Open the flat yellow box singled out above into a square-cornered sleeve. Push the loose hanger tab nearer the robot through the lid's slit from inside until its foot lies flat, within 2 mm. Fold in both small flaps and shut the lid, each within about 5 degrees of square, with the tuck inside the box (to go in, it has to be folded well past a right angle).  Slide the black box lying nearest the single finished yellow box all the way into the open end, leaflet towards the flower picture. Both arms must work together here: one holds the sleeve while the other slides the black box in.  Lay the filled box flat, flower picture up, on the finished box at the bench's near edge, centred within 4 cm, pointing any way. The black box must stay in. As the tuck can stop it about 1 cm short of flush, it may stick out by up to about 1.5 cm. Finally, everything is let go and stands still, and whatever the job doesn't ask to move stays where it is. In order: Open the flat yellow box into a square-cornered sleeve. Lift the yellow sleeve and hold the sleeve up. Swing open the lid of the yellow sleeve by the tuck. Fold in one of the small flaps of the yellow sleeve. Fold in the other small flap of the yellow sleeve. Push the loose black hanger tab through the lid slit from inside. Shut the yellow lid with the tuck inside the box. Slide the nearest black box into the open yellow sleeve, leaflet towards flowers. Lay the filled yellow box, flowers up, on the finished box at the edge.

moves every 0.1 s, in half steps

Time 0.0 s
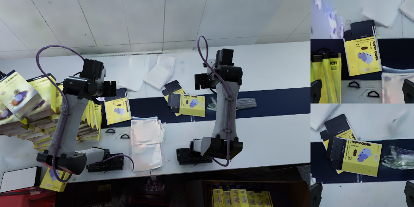C563 R562665362500588548600498503090 L440664353495587549600502507090

R502510511496492497470 L520510521502506498460
R502520519491486492470 L540520541506512499460
R504528529488480489485 L557530559509518498460
R504530531488476489500 L568534567513520499460
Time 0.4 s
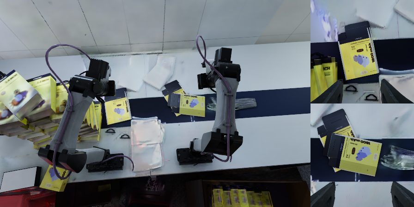C563 R563669365500591542600496509060 L445668357498587549600502501032

R506524532490474488500 L571530570515520497460
R504516531492472488500 L573524569517522495478
R504516531492470488500 L576524565519522496500
R502518531490470488500 L579526560517522495500
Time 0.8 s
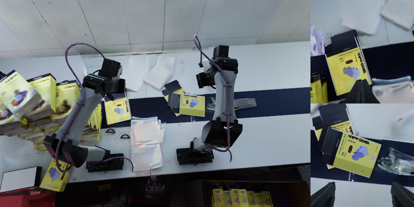C563 R564674370499593536598493521060 L456674366504585553600501490000

R502522529490468488500 L582528556517522495500
R500524529490468490500 L585528555517522495500
R499526526490468490500 L586530549518520494500
R498526528489468492500 L587530545518522494500
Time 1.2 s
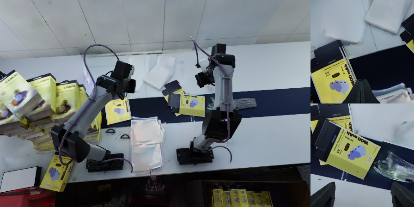C563 R565680374499596529593491535060 L468680371511582556598501479000

R497528526489468492500 L588530539520522494500
R497528526489468492500 L589530535518522492500
R495530523489468492500 L591530532518522492500
R497532524489468494500 L592530528518522492500
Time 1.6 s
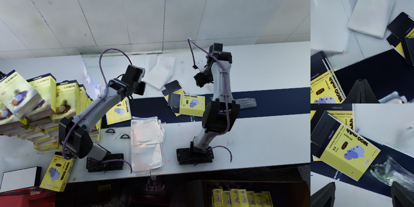C563 R565686378498597523587490548060 L481687374519579559595501468000

R497532522487468493500 L594530522518522492500
R497534522487468493500 L595532516518522492500
R496534520487468495500 L594530512519522490500
R495536515487466495500 L592532507519522490500
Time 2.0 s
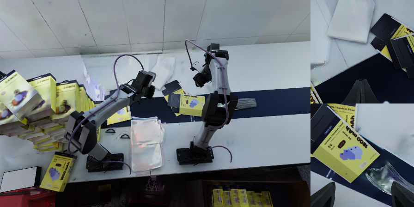C563 R566693382498599516580492560060 L494694374527575560591501458000

R495536515486466497500 L591530505519522490500
R493538515486466497500 L592530499517522489500
R493540515486466497500 L593530495517522489500
R494540511484466497500 L592530491517522487500
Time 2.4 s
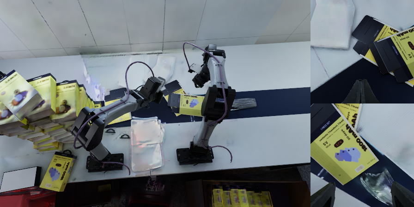C563 R566699385497599510570495571060 L507701372536571560585501448000

R494540511484466499500 L589532486517520487500
R494542509486468499500 L588530482515520487500
R492544507484468499500 L588530480515520487500
R491544502484466501500 L587528477515520487500
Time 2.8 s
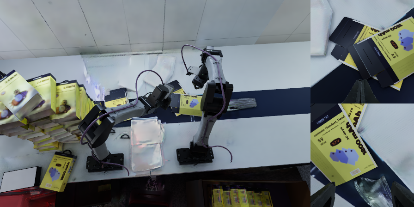C563 R566707387497600504559499581060 L519709367545568559579500439000

R491546504484466501500 L583532473515520487500
R493546503484466501500 L582532470515520487500
R493546503483466503500 L580532468515518487500
R491546502483466503500 L578532467515516487500
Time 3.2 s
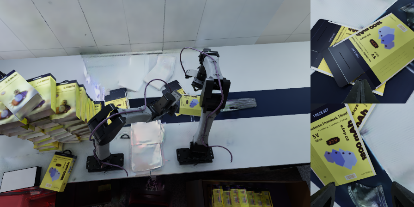C563 R566714389497600497547504588060 L531716361553564556572500431000

R490546500483466503500 L578532467513514488500
R491548496481466502500 L578536471511512488500
R491548494481466504500 L576538479510506490500
R491546494483468505500 L574532487510504490500
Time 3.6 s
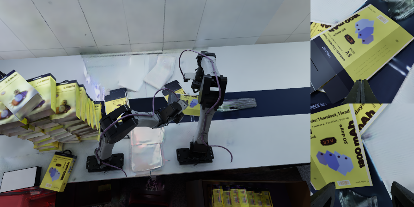C563 R566722390497599490534510594060 L541727354558563552566501425000

R492532490485476503500 L562508499511500488500
R490526490487478503500 L556498504509498486500
R490522490487480503500 L549496508509496486500
R492522490487482503500 L547502508506494489500
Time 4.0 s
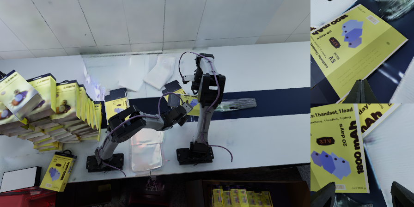C563 R566727390497599487525514596060 L547730352560561553565502424000

R492524488485484503500 L540508502506496491500
R493520486487486503500 L534506503504496491500
R491514486487488503500 L530502504504496491500
R491512486487488503500 L529498506504496491500
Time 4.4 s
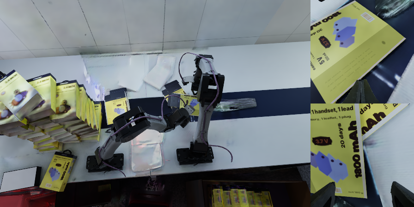C563 R566729391497599485520516597060 L550734351559561553565502424000

R491512486487488503500 L529496506504496491500
R491514484487490503500 L530498504506496491500
R490512481487490503500 L528500504504496493500
R490510481487492503500 L523498505504496493500
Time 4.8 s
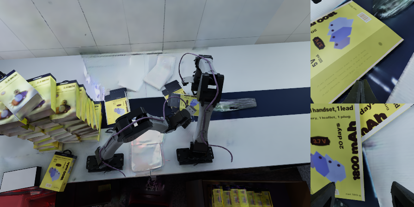C563 R566731391497599484517516597060 L553735350560560553566502424000

R492508482487492501500 L519494506504496493500
R492506482487494501500 L515492507504496493500
R492504482489496502500 L515492507504496493500
R491504484489496502500 L515492507504498493500
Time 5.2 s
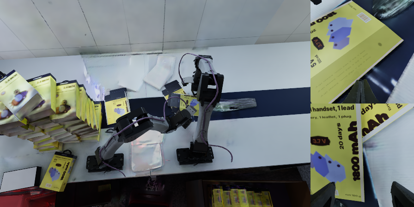C563 R566731391498599483516517597060 L553735351560560554566502425000

R491504484489496502500 L515492507504498493500
R491502484489496502500 L513492505503498495500
R494500482489498502500 L509492504
R497498485493498503500 L505494503
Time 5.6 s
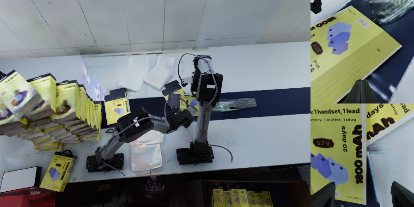C563 R565732390497598480514520597060 L555734351561557555567501425000

R500498490
R499498496
hold
hold
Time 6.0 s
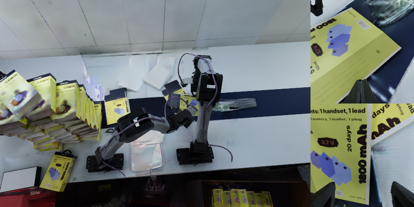C563 R564732389497598478514522597060 L555734351561557555567501426000

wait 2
R499510494496502501500 L506510493
R497520487493502503500 L513518486500498500500
R495530483489504502500 L519526479
R493538476487504501500 L522526474502498498500
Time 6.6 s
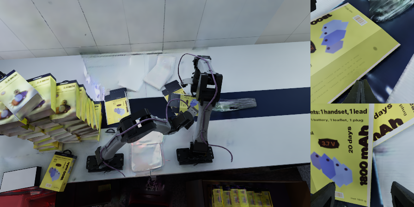C563 R564733388497597477514524596060 L557737349560558555567501426000

R493544474487504501500 L517526485
R495544476489504502500 L511526498503496495500
R496534489 L505516505503496495500
R498524498 L503504505
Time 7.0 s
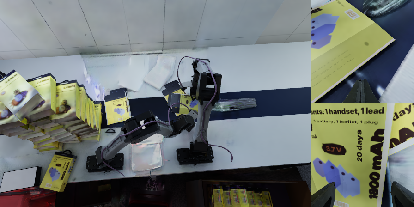C563 R564737384496596471513529595060 L559741348561555557568501426000

R500516502 L498504502
R497512493 L498504502
R495512485 L498504500
R496510481 L496504499
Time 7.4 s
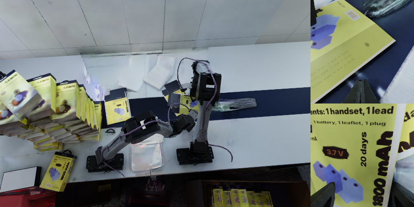C563 R563739382495595470513531594060 L559741348561555557568501427000

R497500487506504499500 L496504499
R495500483 L496504499
R496500481 L496504499
R496498481 L498504500
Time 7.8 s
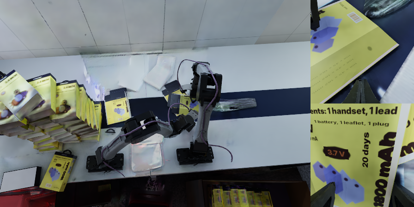C563 R563739380495596471514529595060 L559741348561555557568501427000

R496498481 L498504500
R495498485 L498504500
R496498491 L498504500
R497498493 L498504500
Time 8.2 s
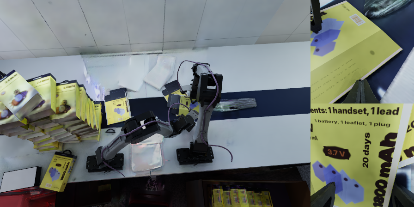C563 R563739379495596472514529595060 L559741348561555557568501427000

R497498493 L498504498
R497498493 L498504498
R497498493 L498504498
R497498493 L498504500
R497498493 L496504499
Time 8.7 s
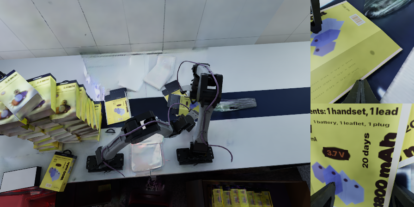C563 R563739379495596473515527595060 L559741348561555557568501427000

R497498493 L498504500
R497498495 L498504500
R497498495 L498504500
R499498496 L498504500
R499498496
R497490493496498501500 L498502498
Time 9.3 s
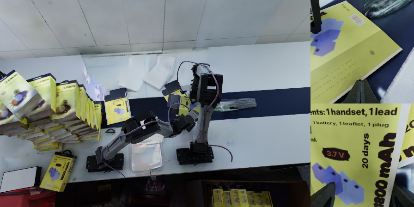C563 R563740379495596473516527595060 L559741348561555557568501427000

R498482491494498501500 L498502498
R498474489494500501500
R500468492 L496502501
R501464494 L496502501
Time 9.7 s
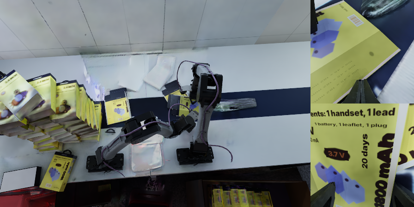C563 R562739378495596471515529594060 L560741347561555557567501426000

R501458494 L495502503
R499454494 L495502503
R500452492 L495502503
R499446487 L495502503
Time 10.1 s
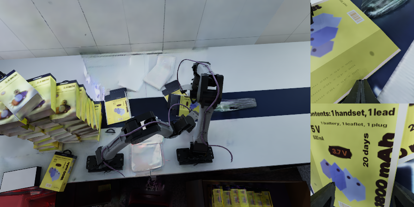C563 R562735377495596471515529594060 L560741347561555557567501426000

R498440481 L495502503
R497434475500500500500 L495504503
R496434471502500498500 L495504503
R495438466504500499500 L495504503
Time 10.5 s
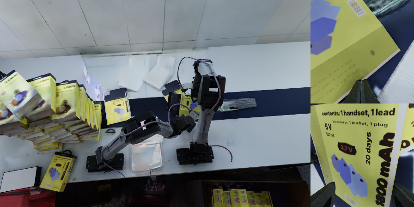C563 R562726375495596474515527595060 L560741347562555557567501426000

R495446464 L496502501
R496452462504500499500 L498502502
R496456462 L498502502
R495458464507500497500 L498502502
